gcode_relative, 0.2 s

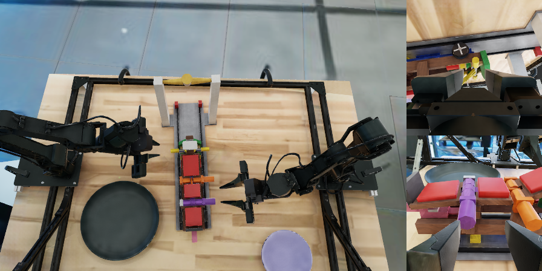R -97 -82 107, -7 96 -26, 100 8 1, 39. L 47 139 108, 16 -71 -69, 99 8 15, 31. Camera -307 -1 1037, 40 -1 -92, 1 -100 2

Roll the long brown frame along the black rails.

T1 G91 G1 X-3.5 Y1.3 Z-0.2 A0.0 B0.0 C0.0 S39.1
T2 G91 G1 X-0.3 Y1.9 Z1.0 A0.0 B0.0 C0.0 S31.0
